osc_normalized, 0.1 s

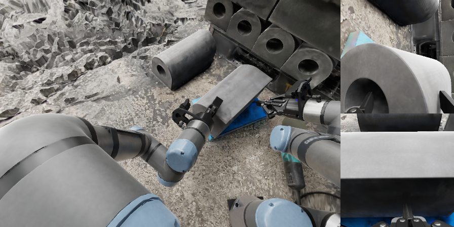R 399 -399 145, 57 44 -69, 61 -79 1, 1. L 388 -204 148, 70 -53 -47, 31 -37 87, 87. Camera 67 11 755, 45 -7 -89, -8 -100 4

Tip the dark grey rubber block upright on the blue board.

[0.000, 0.005, 0.001, 0.000, 0.000, 0.000, 0.97, 0.000, 0.000, 0.000, 0.004, 0.004, 0.000, -1.00]
